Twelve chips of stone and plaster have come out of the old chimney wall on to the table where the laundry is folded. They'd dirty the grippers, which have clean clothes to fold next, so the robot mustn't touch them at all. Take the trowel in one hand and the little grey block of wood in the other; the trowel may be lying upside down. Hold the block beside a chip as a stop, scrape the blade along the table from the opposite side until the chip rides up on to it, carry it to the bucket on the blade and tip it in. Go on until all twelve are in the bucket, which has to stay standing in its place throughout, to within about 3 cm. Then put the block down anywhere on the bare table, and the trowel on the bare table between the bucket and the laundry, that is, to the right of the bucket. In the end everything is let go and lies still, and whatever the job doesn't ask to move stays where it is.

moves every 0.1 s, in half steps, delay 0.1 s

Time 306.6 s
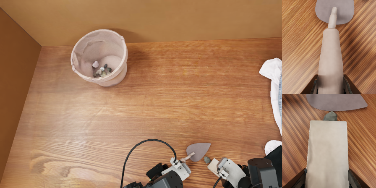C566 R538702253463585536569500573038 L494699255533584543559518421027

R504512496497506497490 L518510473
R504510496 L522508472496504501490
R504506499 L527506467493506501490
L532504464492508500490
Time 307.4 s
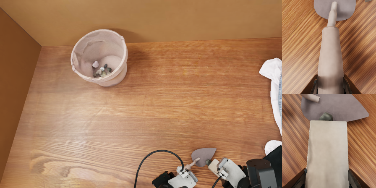C566 R538704253464586536570500571038 L499701250530584546560520423027

R504490496 L521486484489508494490
R506478494 L517480489486508492490
R514466489 L510476496483510486490
R518454490 L504470504480510480490
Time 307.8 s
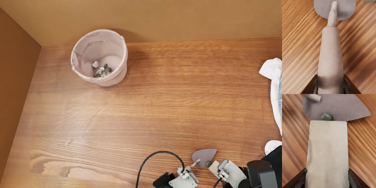C566 R539703249465588533571502570038 L499701249532585541560515422027

R520448497508496500490 L496464513477508475490
R516442504514494503490 L487466513476510473490
R509442511516492504490 L482466507479512482490
R504450513516490504490 L483462503484516487490
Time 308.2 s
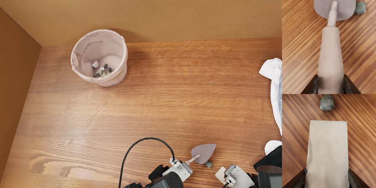C566 R544700245467589532573502568038 L496696254541584534564500423027

R497456517514490506490 L497466497491516492490
R494464517514492506490 L513466498497514489490
R493464518514492506490 L520468500500512489490
R493466518511494506490 L517470503501508490490
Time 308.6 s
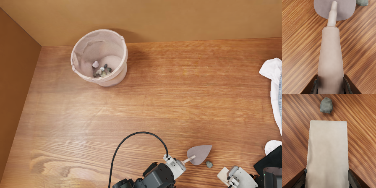C566 R545698245467588534572501570038 L493696252543586528561496421027

R493468516510494504490 L516470504503506491490
R493468516510494504490 L514470506503506491490
R494474514510496504490 L516472507503506491490
R496484507506498503490 L513478507503504494490
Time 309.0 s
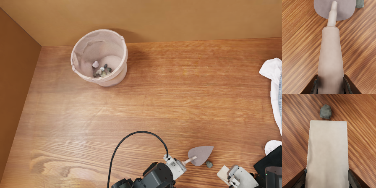C566 R544695247465587536570499571038 L495693253545585528559495420027

R497492503 L507490501
R499496501
hold
hold
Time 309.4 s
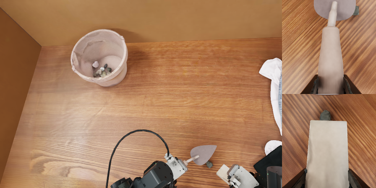C566 R544694247464586537570499571038 L495692253547584528558495419027

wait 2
R489508494500512500490 L494502511506508511490
R479516490500524500490 L486504523511514520490
R477530486496534501490 L485506533517520528490
R489550480487542502490 L481512537520524534490
R504560484483540497490 L482516533519522532490
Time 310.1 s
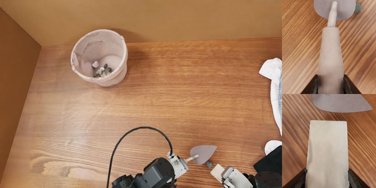C566 R537693247463583542573497569038 L494692256541587528551504414027

R514556494487532496490 L483520528517518528490
R518554498491524494490 L486526520513512521490
R516556496491516494490 L487532513507506515490
R513550490490512493490 L492536509504502510490
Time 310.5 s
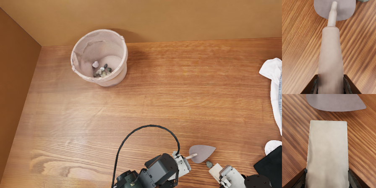C566 R537698248467583545580499561038 L494694259535588531542515410027

R513542487489508494490 L490540504501498507490
R514534489490508493490 L483540500500498508490
R514532489491506494490 L477540495497498511490
R513532490491506494490 L474538492497498511490
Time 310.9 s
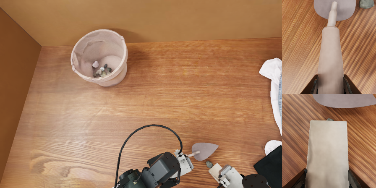C566 R537699248467584544580499560038 L496694260537587532542516410027

R513530490493506493490 L474536492497496511490
R511526489494506494490 L474536492497496511490
R508514494497504497490 L476536493497496511490
R504506499 L479528493497498509490
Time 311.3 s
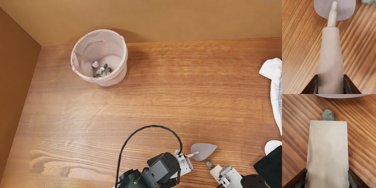C566 R539702246471586542582499558038 L494697260534589532542516411027

L489516497
L496506499
hold
hold
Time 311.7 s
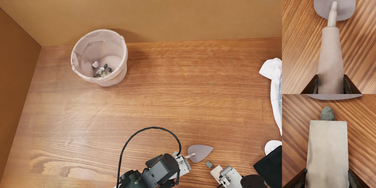C566 R539703246471586542582499558038 L492698259532589532542517411027

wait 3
R494504503 L503506497
R492506506 L506510494
R494508503 L508512486499498499490
R497512497 L513512479
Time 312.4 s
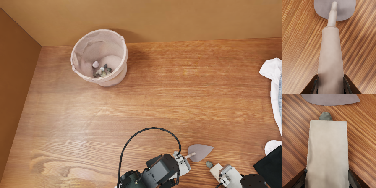C566 R538703248470585544582498558038 L493699260533589533542517411027

R497510494 L514512472
R497506494 L515512470
R499504496 L514510469
R499504496 L515510467
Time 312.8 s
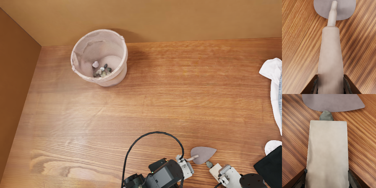C566 R538703248470585544581499558038 L496700257533588534543518411027

R499504496 L515510467
L517510466
L517510466
L518508464494502503490
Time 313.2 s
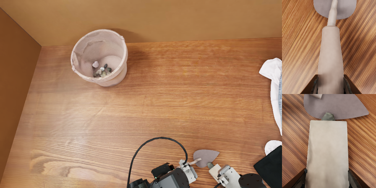C566 R538704247470585543581499559038 L498701253532588535544519412027

L515506470493502501490
L514504474493504501490
L514502474493506501490
L514502477493506501490
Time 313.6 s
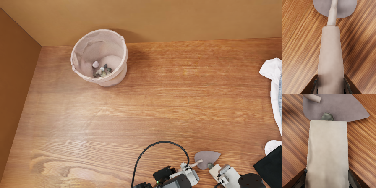C566 R538704247470585543581499558038 L498701252531588536546520413027

R501486499 L511496480490508499490
R503474497 L508490486486508497490
R506458494 L504484493480508492490
R507448496 L499480499474510486490
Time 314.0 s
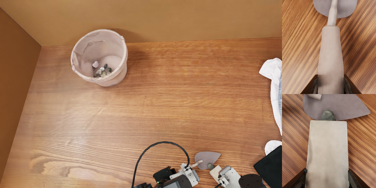C566 R539703245472588539581501558038 L498701251532589533547516413027

R507438501509500503490 L496470507472510480490
R504432510513498504490 L497460511472512475490
R500436511513498504490 L504446513479514476490
R497442511513496504490 L511434514487516479490
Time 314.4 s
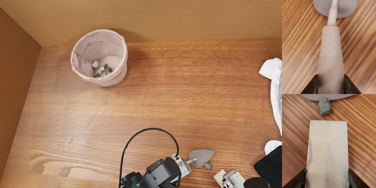C566 R541697242473588538582500557038 L491700254535592519549499413027

R494454511513496504490 L526436511496516479490
R494462514513496504490 L531446508501512482490
R494468511510496504490 L527460501503510486490
R494470511510496504490 L524466501501508487490
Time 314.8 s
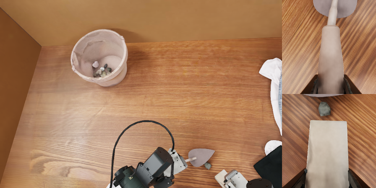C566 R541696242473588539582500557038 L492697255539591516547496412027

R493470513510496504490 L523466503503508489490
R493470513510496504490 L523466503503508489490
R494474511507496504490 L518470504503506491490
R497486506506496503490 L511480503501502493490
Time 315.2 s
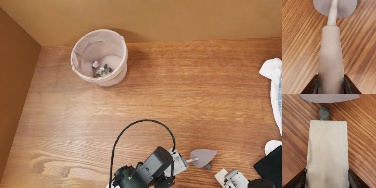C566 R541693244472586542582499557038 L494693256543589516544495410027

R497494500 L506492500
hold
hold
hold
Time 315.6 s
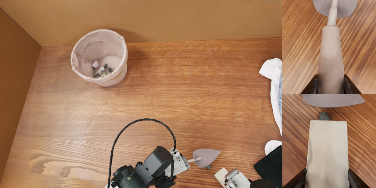C566 R540692244471586543581499558038 L495692256544588516543494410027

hold
R492514500497504500490 L489502509509502511490
R484528502497506500490 L480502517517502520490
R482540502497510500490 L475504526526504528490
R491560494490516496490 L472506531530504532490
R504566493487518493490 L476514524526504528490
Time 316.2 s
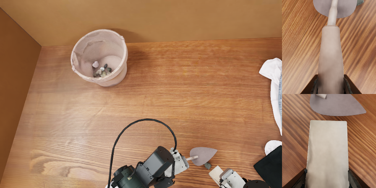C566 R535693245466583545579499561038 L492692258536591522542505409027

R511562497489516494490 L480522520520502522490
R514558497490514493490 L486530511513502518490
R513556496491510494490 L490536507509502514490
R514548491493510493490 L489542500506500511490
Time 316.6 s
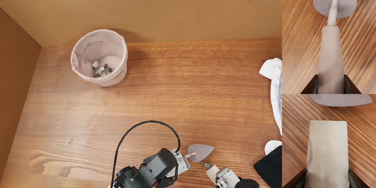C566 R534698246468583545582500558038 L493693261532590529540515410027

R514538489493508493490 L484548496503500511490
R513532490493506493490 L477548489499500513490
R513528493494506494490 L476544487497500514490
R514528491493506493490 L477536489499500513490
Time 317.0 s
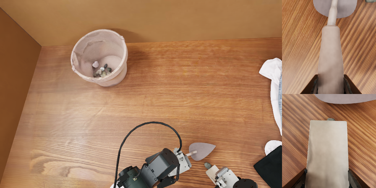C566 R534699246469584545582500557038 L493695261532590530540515410027

R513528490493506493490 L479534490500500511490
R511524491494506494490 L479534490500500511490
R507514496 L480534489499500513490
R504506499 L483526492499500510490
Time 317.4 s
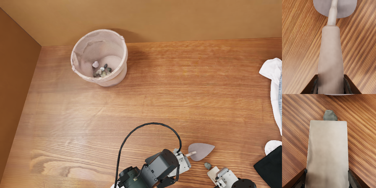C566 R536703245472586543583499555038 L492697260530591529540516410027

L490514496
L496506499
hold
hold
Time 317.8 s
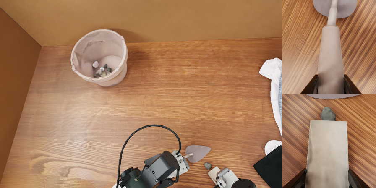C566 R536703245473586543584499555038 L490699260528591530540517410027

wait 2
R497502503 L501504496
R494504506 L504508493
R496506504 L508510486
R497508503 L511510480
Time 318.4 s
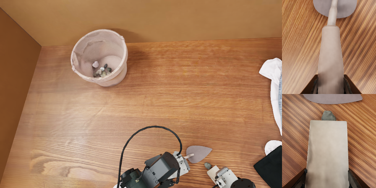C566 R535703246472586544583499555038 L491699259529591530538518409027

R499504501 L511510474
L511510474496496499490
L511510474494494500490
L511510474494494500490
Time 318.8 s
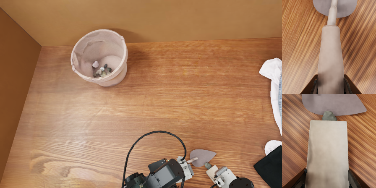C566 R535704246472586543583499555038 L494700255529591530537519409027

L512508473494494500490
L512506470494496500490
L512506470494496500490
L514504472494496500490
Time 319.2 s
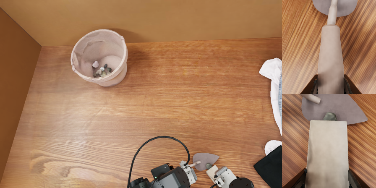C566 R535704246472586543584499555038 L496700251529591530537518409027

L507502482496494501490
L504502490496496501490
L503502491
L503502491
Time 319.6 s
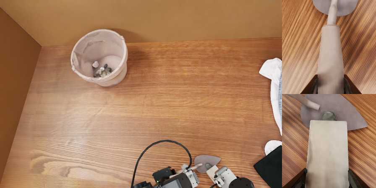C566 R535704246472586543584499555038 L497701250528590532539519410027

L504502493
L504502493
L503502494
L503500494
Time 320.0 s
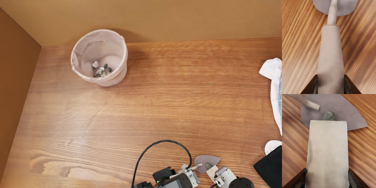C566 R535704246472586543584499555038 L497701250528591531540519410027

L503500494
L503502494
L503502494
L501502496
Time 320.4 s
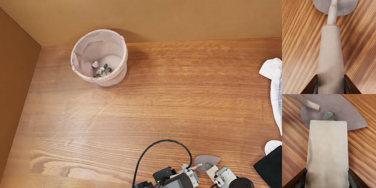C566 R535704246472586543584499555038 L497701250527591531540518410027

L501500496
L501500496
L501500496
L501500496
L501500496
R501496501 L499496501492500500490
R501494501501498501490 L496490504484500504490
R501488501 L494490509480502497490
R500482500 L494492511480504489490
R499476501 L494492511480504486490
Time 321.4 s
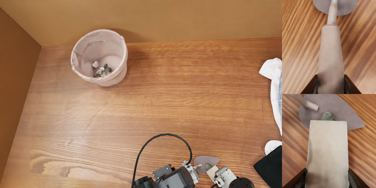C566 R535703245473586542584499555038 L497700250528594520541508409027

R497470503 L493490516481502485490
R499460501506498503490 L493484516484502485490
R499452501507498504490 L493478521489500486490
R499444504510498507490 L493468527497500489490
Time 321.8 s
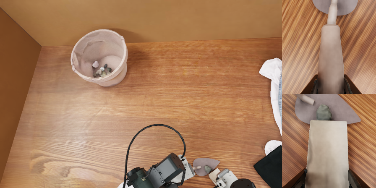C566 R537702243475589539584500555038 L495700249533594506539492408027

R501442504511500508490 L496458535506498491490
R500444503511498508490 L496448544513498493490
R499446504510498507490 L496440552518496493490
R494456509510496507490 L500448551521496493490
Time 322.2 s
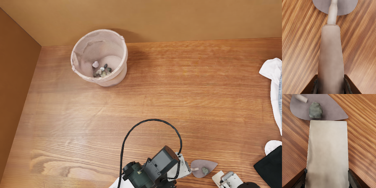C566 R539697241475588540584499554038 L492698250533595500538487408027

R492464511510496507490 L505458544520496491490
R490472510510496507490 L503468537517494494490
R489474509510496507490 L500470534517492494490
R489476509509496508490 L502470535517492494490
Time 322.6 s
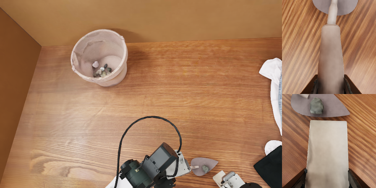C566 R539695241475588541584499554038 L493696251534594501537488408027

R492476509507498507490 L502470535517492494490
R492480506506498506490 L502476533516492496490
R494488503 L499486524511494500490
R497496500 L497494514507496501490
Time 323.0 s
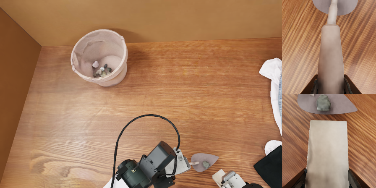C566 R538692242473586543584499555038 L493693254536593507539492408027

L500498508
L501498504
hold
hold
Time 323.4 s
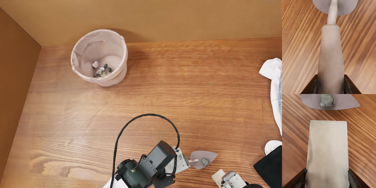C566 R538692242472586543583499555038 L493693255535593509539494408027

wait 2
R503494525 L466474509500474497490
R506488548 L432448518501446499490
R506494562503496500490 L408432528501424499490
R505504558504492501490 L410432535503416500490
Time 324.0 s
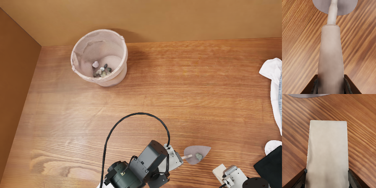C566 R539690250473585546586499552038 L484685257534592518557495418027

R503522551510490507490 L418436546501412501490
R502536547513490510490 L423436550501410501490
R503558531511488511490 L428436561501408501490
R504584510503488508490 L430436566501408501490
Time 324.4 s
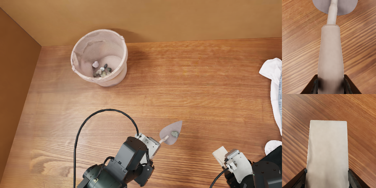C566 R540690263469576557586496552038 L473672265524591532587494451027

R500586492497490506490 L434436576501408501490
R496580479493490504490 L436442583499408504490
R496568473489494503490 L436448594499410504490
R498558473489496500490 L436450602499410504490
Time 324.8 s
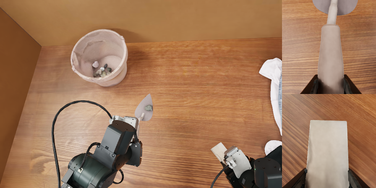C566 R540699265465573558584497554038 L464659279509591542600493494027

R500548475490498501490 L427458611499422504490
R500544475490498501490 L422468617500434503490
R500538475492498500490 L412482621499456504490
R500534475490498499490 L409494618496472501490
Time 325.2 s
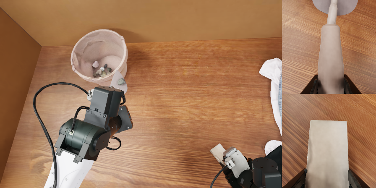C566 R540702265464574557584498555038 L453650300495589545595490531027

R503532475490498499490 L409506615494488500490
R501530476492498500490 L415512612493502496490
R501530476492498500490 L437514587498512465490
R501530476492500500490 L457514564504516433490
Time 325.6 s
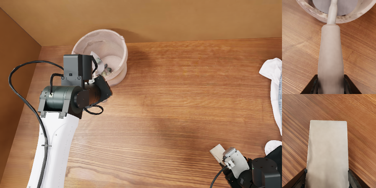C566 R540703264464575556583498555038 L436648319495589545590484541027

R501524482492500500490 L479514538508518404490
R501512490 L500512534516522384490
R501504496 L517516528517526371490
L524522521519528364490
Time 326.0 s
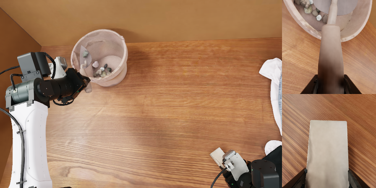C566 R540705262464576554583500555038 L425647327535576555571440537027

L537530508512526385490
L540524500505524409490
L541498481498516467490
L535484470496512516490
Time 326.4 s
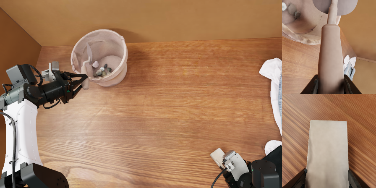C566 R540706261464576554583500555038 L426650329566551555543414529027

L522474460493506567490
L515452459499506603490
L505454472506506585490
L491476483506504554490
